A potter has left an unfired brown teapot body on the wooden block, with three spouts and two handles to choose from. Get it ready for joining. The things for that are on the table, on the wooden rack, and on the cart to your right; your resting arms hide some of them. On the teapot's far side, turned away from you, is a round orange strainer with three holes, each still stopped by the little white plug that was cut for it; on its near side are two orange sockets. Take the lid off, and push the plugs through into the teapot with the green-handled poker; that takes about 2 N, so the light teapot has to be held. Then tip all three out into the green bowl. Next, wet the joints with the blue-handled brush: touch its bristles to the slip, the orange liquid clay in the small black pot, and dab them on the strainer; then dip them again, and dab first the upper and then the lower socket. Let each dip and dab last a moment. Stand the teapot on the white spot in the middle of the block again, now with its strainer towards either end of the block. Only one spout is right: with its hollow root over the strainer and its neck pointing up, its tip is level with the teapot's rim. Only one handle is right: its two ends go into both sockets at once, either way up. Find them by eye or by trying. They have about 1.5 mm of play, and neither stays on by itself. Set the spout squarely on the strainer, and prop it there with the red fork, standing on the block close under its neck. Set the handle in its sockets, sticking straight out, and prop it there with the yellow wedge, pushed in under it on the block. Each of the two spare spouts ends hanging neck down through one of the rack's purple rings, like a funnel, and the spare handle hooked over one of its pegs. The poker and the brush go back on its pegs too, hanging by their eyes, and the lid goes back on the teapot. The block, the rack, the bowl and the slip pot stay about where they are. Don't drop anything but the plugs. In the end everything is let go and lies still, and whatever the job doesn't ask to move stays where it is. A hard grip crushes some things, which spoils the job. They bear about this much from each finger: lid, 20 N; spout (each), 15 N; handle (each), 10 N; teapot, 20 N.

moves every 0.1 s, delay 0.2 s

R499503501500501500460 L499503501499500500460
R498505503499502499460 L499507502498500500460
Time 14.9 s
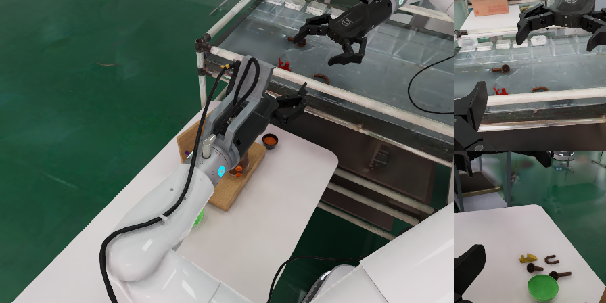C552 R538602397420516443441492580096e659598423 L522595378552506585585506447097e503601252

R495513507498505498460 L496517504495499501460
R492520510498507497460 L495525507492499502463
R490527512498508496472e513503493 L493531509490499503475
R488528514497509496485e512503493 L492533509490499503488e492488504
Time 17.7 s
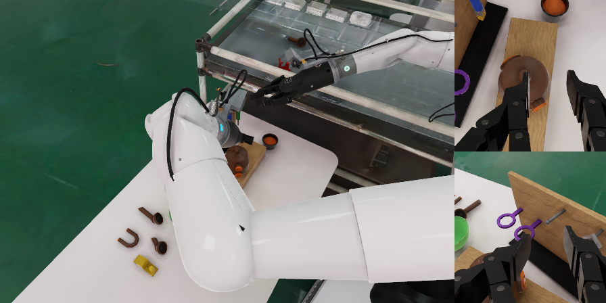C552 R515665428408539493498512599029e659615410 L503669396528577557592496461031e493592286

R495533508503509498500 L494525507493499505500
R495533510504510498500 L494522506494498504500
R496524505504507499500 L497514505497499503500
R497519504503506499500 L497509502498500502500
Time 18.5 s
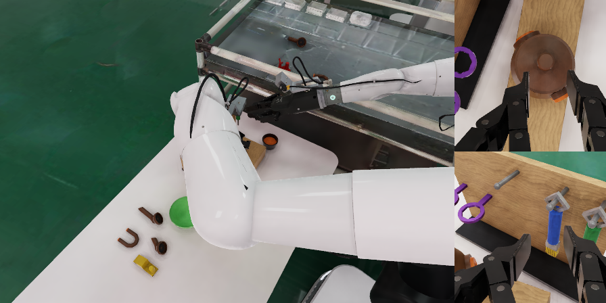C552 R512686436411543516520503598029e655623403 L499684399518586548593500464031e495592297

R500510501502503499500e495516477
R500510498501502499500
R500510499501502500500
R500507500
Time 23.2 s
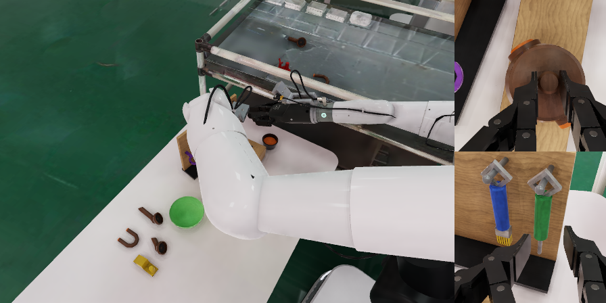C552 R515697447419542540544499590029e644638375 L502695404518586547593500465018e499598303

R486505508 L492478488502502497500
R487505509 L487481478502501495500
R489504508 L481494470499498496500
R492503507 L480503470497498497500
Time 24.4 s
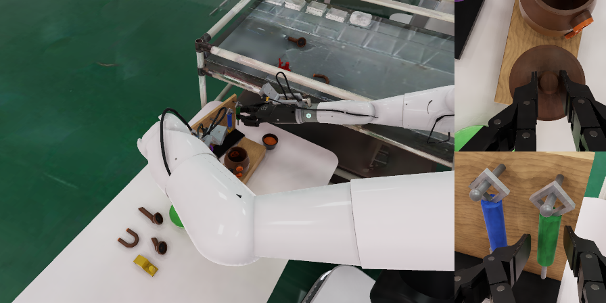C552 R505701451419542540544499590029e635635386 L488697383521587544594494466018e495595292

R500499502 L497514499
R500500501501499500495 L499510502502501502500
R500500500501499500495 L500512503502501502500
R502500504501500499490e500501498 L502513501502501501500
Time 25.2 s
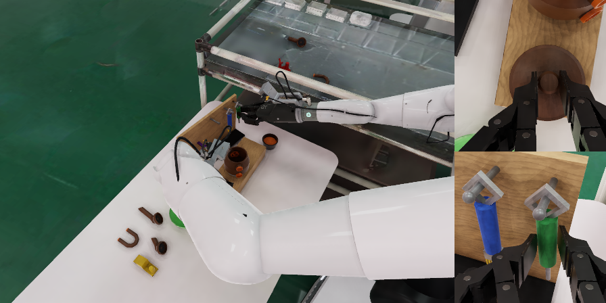C552 R505701452419542541544497590019e635635386 L488709382517587546593501464018e498602289

R500500501500500500492 L501505502
R500500501500500500495 L501506502
R501500501500500500505 L501505502
L500503502
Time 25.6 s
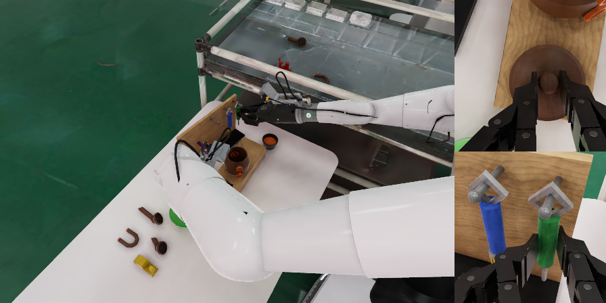C552 R505701451419542540544499590015e635635386 L488712382517587546593501464018e499603290

L500501503
L500500502
L500500502500500501514
L500500501500500501513
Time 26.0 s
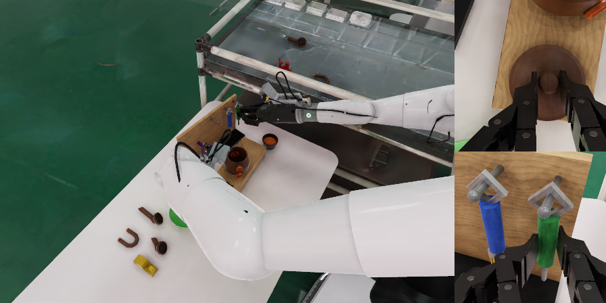C552 R505701451419542540544499590015e635635386 L488713382518587547593501464018e499604290

L500500500500500500509
L499501498
hold
L501499502
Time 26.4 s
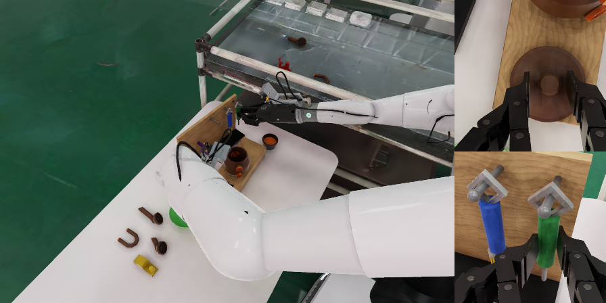C552 R505701451418542540544499590015e635635387 L488713383517587547593501464030e499604290

hold
hold
hold
hold
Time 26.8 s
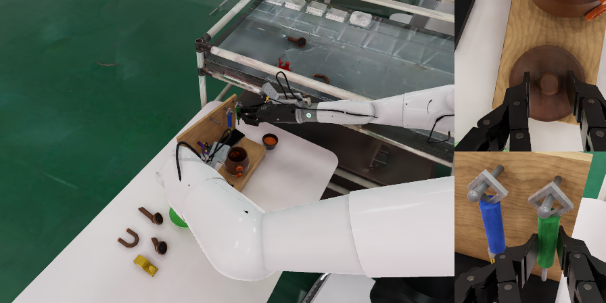C552 R505701451418542540544499590015e635635386 L488713383517587547593501464030e499604290

hold
R500499500 L499497498
R500497500 L499495497
R503497496 L497490493
R506497491 L496486490
R509497486 L495486490501499500500
R511497484 L496488492
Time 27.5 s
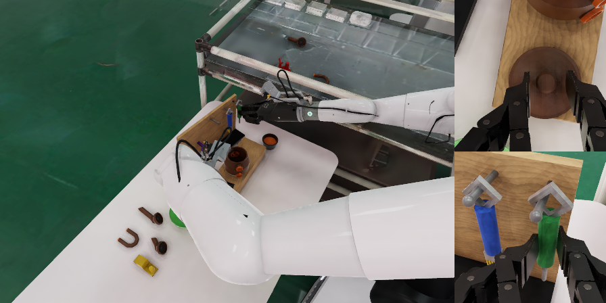C552 R507700452419542541544499590015e636635384 L488710382517587547593501464030e499603288

R509498486 L500491496504496498540
R507499490 L502493501507493496540
R502499493 L505493503509490494540
R500500496 L508489508511488494536
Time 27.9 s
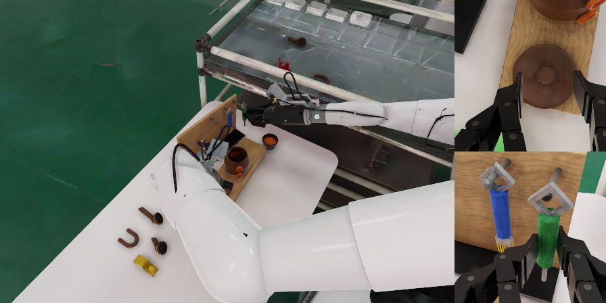C552 R511699447419542541544499590015e640637377 L487705380517584551595501467051e498603281

R498499497 L512488510510486494524
R498499498 L514490510509486494512
R499499498 L514492511510488496500
R499499498 L514495510510488496500
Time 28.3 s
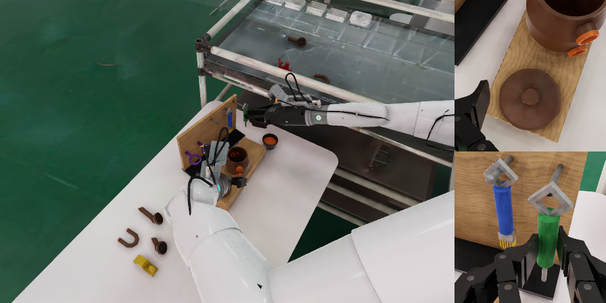C552 R512699446419542540544499590015e641638376 L491701383515576563598495483094e502607269

R499500498 L514499509511489497500
L513501509514490498500
L511505507514489500500
L510507506513488500500
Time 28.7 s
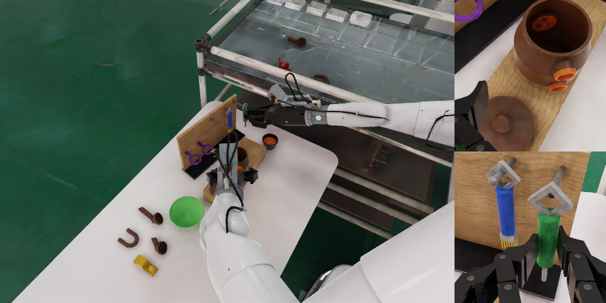C552 R511699446419542540544499590015e641638376 L498698389506562578600491499096e512615257

L509507505511487503500
L507508504510484503500
L508508504507485505500
L506509503504485501500
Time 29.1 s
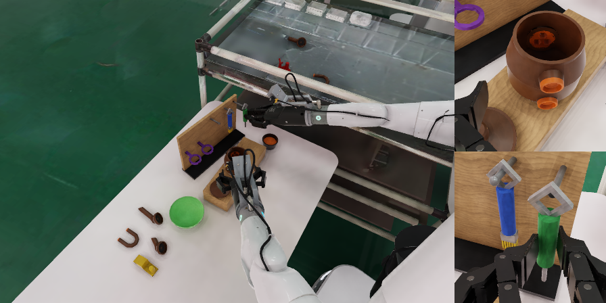C552 R511699446419542540544499590015e641638376 L501699391493549587599494511096e529626251

L503507501502490502500
L501505501502492502500
L503508500501492500500
L506508501501492500500e538505517
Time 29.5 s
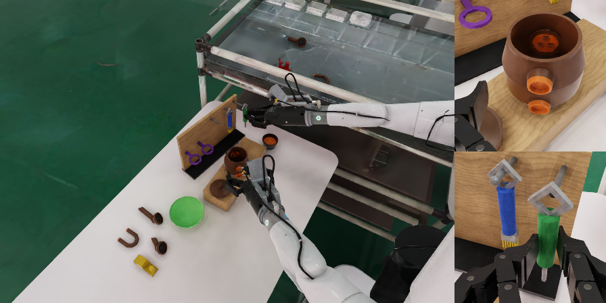C552 R511699446419542540544499590015e641638376 L503701392475541588596500528096e555635254

L501506499500495500500
L501506498501495498500
L499505498500496501500
L504505500501497498500
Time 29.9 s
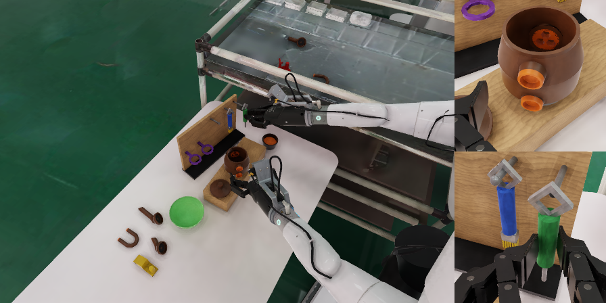C552 R511699446419542540544499590015e641638376 L504703393466540585593500537096e569637260

Re502499505 L501504498
Re502499505 L500504498
R500499502 L500502499
R500498502 L500502499
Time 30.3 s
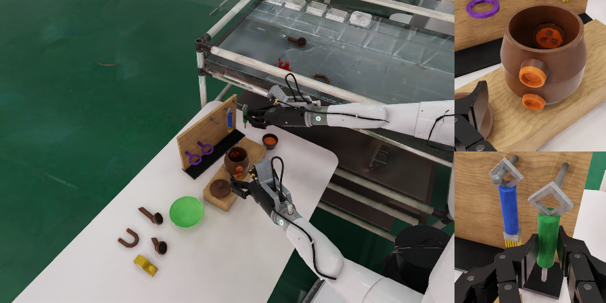C552 R511699445419542540544500590015e641638376 L504704392463539585592501540096e573638262

L500502498
L499502498
L499502498
hold
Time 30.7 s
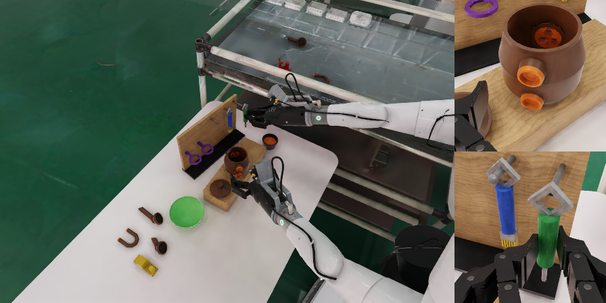C552 R511699446419542540544499590015e641637377 L504704392463539585592500540096e572638262

hold
hold
hold
hold
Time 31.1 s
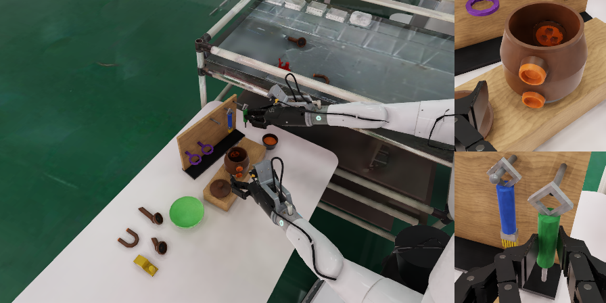C552 R511699446419542540544499590015e642637377 L504705392463539584592500540096e572638262

hold
L499501502
L498502505500499500500
L495503512500498501500
L493506516501496500500
L491507519501496499500
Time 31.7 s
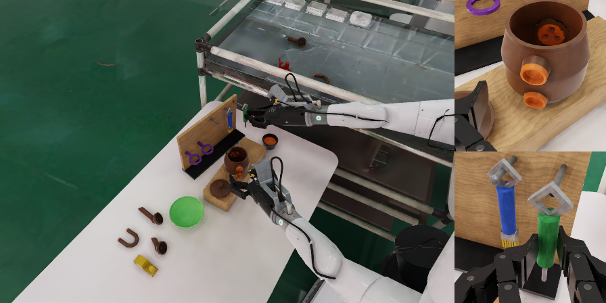C552 R511699446419542540544499590015e642637377 L503706393463539584592502540096e571638264

L492508519502496498500
L494505514502497498500
L495504512502497498500
L497503512502498499500
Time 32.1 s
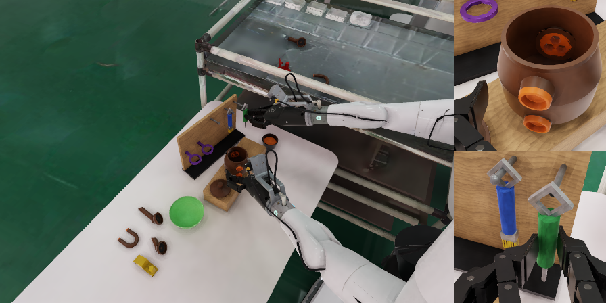C552 R511699446419542540544499590015e642637377 L500709399461540583591503541096e565639269

L496502511502498498500
L497502509501498498500
L497501509
L499500506
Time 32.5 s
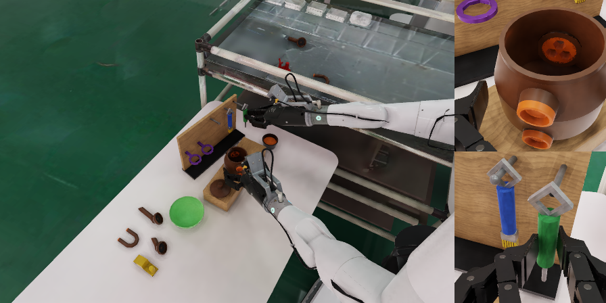C552 R511699446419542540544499590015e642637377 L498710403460539583590502543096e561640272

L499500506
L499501508
L498501508
L499499505501500500495
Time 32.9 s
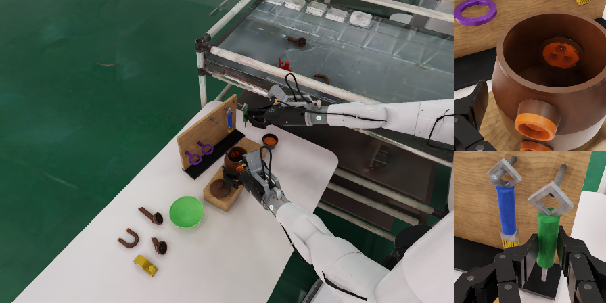C552 R511699446419542540544499590015e642637377 L497711405460540583590501543096e559640275

L501499503501500500495
L501499502500500500490
L501499502500500500490
L502498503501500499490
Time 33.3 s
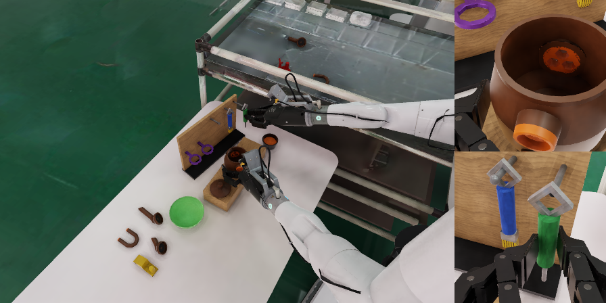C552 R511699446419542540544499590015e642637377 L497712406459539583590501544091e557640276

L501498503501501500492
L500498502500501500495
L499499500500500500495
L500499500501499500505
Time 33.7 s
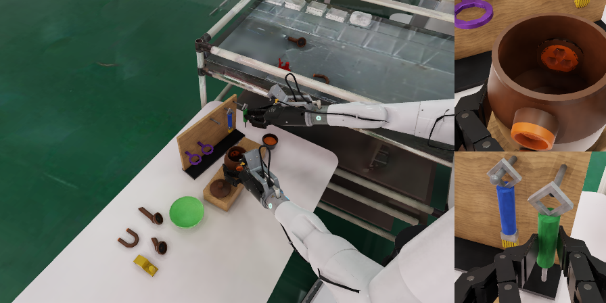C552 R511699446419542540544499590015e642637377 L497712407460539583590500543086e557640276

hold
L502500502
hold
hold
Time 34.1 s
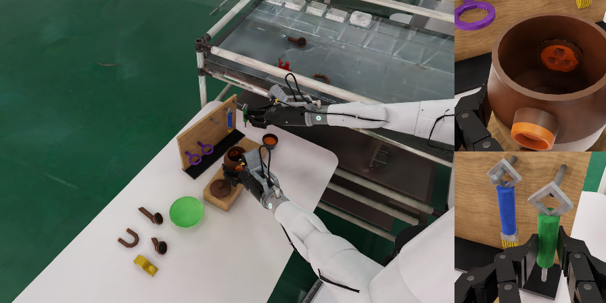C552 R511699446419542540544499590015e642637377 L497712407460539583590501544086e557640276

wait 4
R500500499499500500500 L500496500
R501500498497500500500 L500492500
R502500494493500501500 L500486499
R504500491490500502500 L500483498501500501500
R505498490487500502500 L499479497504501503500
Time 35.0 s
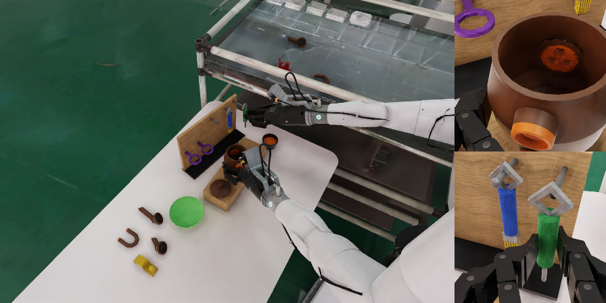C552 R511698446418542539544500590015e642637377 L497710407460538583590501543086e558640276

R504497488484501503500 L499478496506502506500
R502493489483501504500 L496472495508504508500
R501491489482501503500e509492519 L496467495509506509500
R499487492482501503500 L494464494510510508500
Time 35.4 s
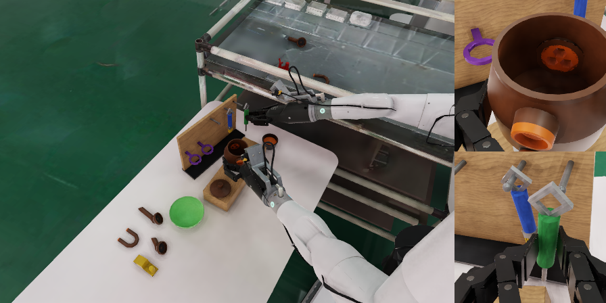C552 R512697442417545532544519588015e645636380 L497701407459532585590501543086e557640271

R497485494484500504500 L495466495510513506500
R496485493483500504500 L492470495507515505500
R495484494482501504500 L493473496506515502500
R493482495482501504500 L492479497504513501500
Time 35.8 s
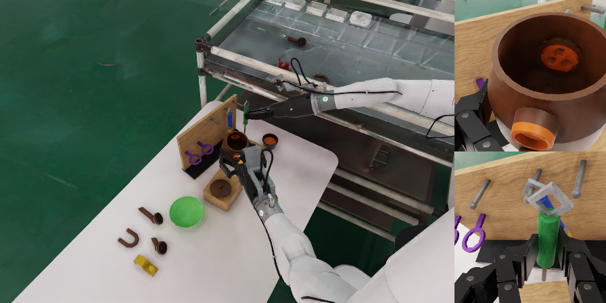C552 R511691437414547520543546577015e648633389 L496686406472514595596502529086e539635267

R492480496482501504500 L494484498502510501500
R493480496482501503500 L496489499501506501500
R492480495482501503500 L497494498500504501500
R492480495482501503500 L499499498
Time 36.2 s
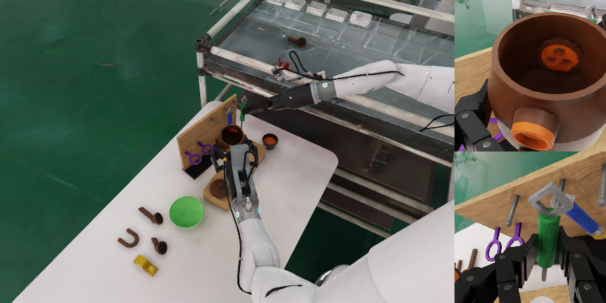C552 R508685434411545511541565564015e647630395 L494678405487509599599500513086e525629269

R492481495483501503500 L498500499
R495488497490501502500
R496491497491501501500
R497491495490500501500
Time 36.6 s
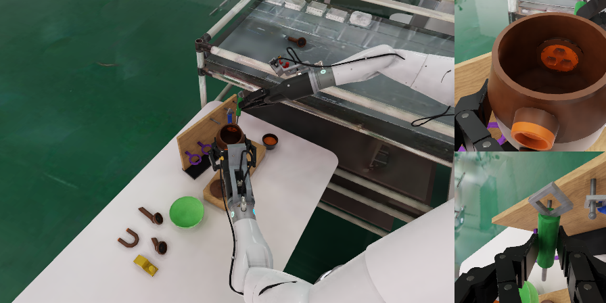C552 R504676432409542501538582543015e644627401 L494676405490509599599500510086e522627269

R496490497492500502500
R497493498493501501500
R498494496493501501500
R497493495494500501500
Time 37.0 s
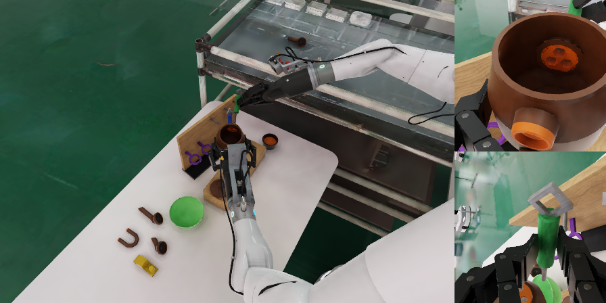C552 R503673431409540497537586534015e642626402 L494676405490509599600501510086e522627269

R498494496493500501500
R498496498495500501500
R499498498497500500500
R499497497497500500500
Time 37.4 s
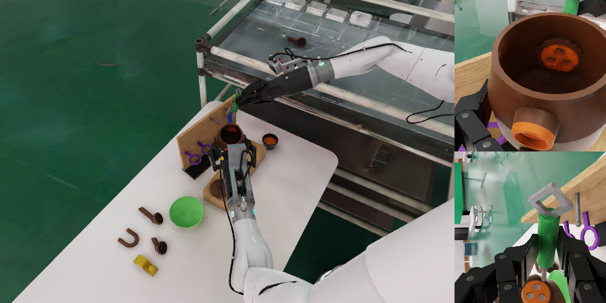C552 R502670429408539494536590525015e641625404 L494676405490509599600501510086e522627269

R499497497
R500499498
R500500498
R500500498
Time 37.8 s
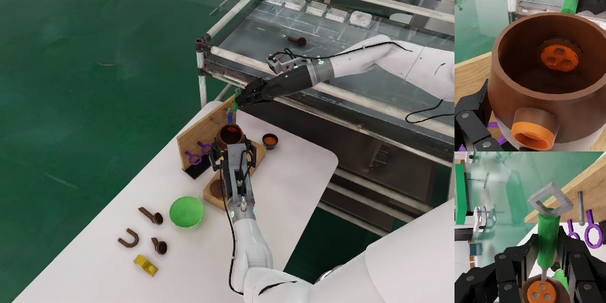C552 R501670429408538493536591522015e641625404 L494676405490509599600501510086e522627269

R500500498
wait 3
R501498496500500500490
R501497493
R502497492
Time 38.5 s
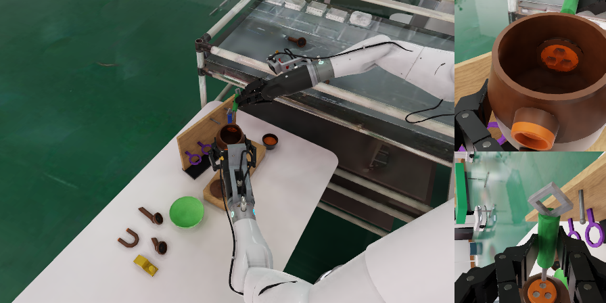C552 R501670428408538493536591522015e641625404 L494676405490509599600501510086e522627269

R502498493
R501500496
R501501499
R501501499
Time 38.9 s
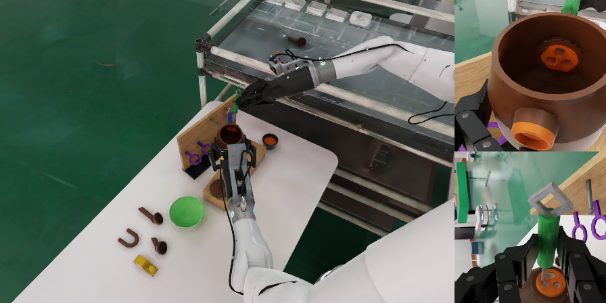C552 R502668425408538492536591522015e643625403 L494676405490509599600501510086e522627269

R500501497
R499503495
R499503492
R498504489
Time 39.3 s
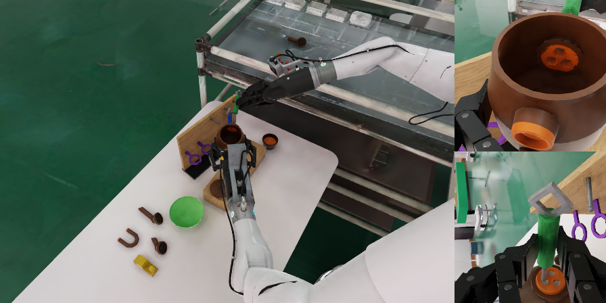C552 R502668424408538493536591522015e643626402 L494676405490509599600501510086e522627269

R497504487
R498505486
R499503490
R500500500
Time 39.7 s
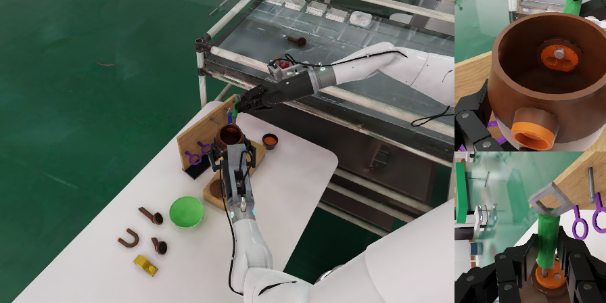C552 R501670420408538493536591522015e643627401 L493676405490509599599501510086e522627269

R500498505
R502496513
R503494518
R503495516
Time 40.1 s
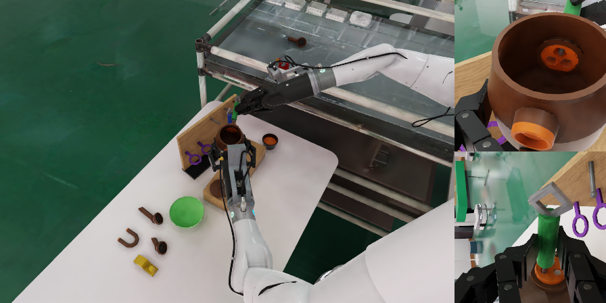C552 R501670420408538492536591522015e643627400 L493676405490509599599501510086e522627269

R502496511
R500501506
R497505504
R496507501
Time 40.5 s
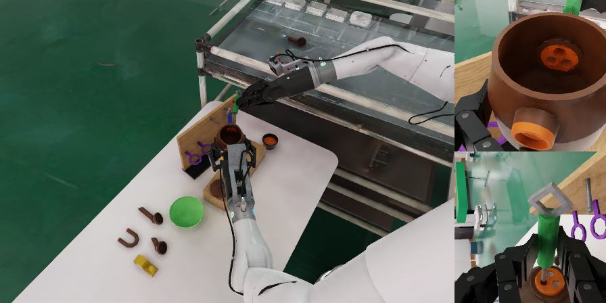C552 R502668425408538493536591522015e643625403 L494676405490509599599501510086e522627269

R495506500
R496503500
R498500500
R499499498
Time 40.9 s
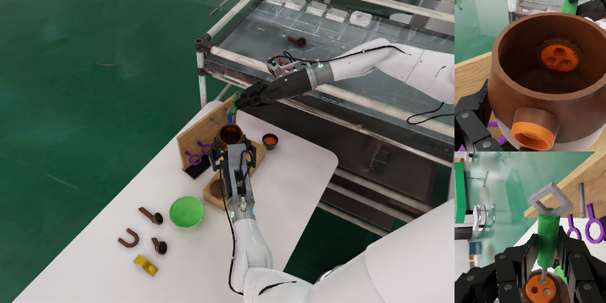C552 R501671426408539493536590522015e641626403 L494676405490509599600501510086e522627269

R499500497
R499502495
R499503492
R498504489
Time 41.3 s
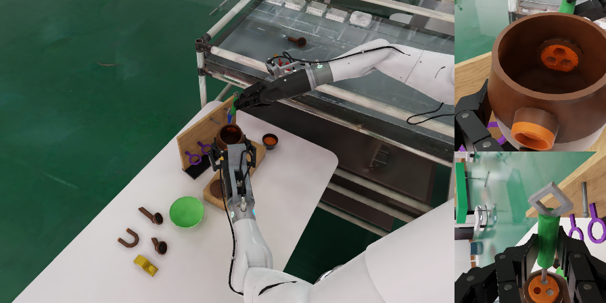C552 R500671426408538493536591522015e640626402 L494676405490509599600501510086e522627269

R497504487
R498505486
R499504491
R500500500
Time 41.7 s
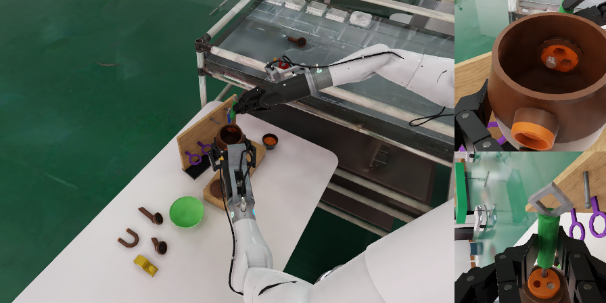C552 R499672422408538493536591522015e641627400 L494676405490509599599501510086e522627269

R501498505
R502496512
R503494518
R503494517e500492512
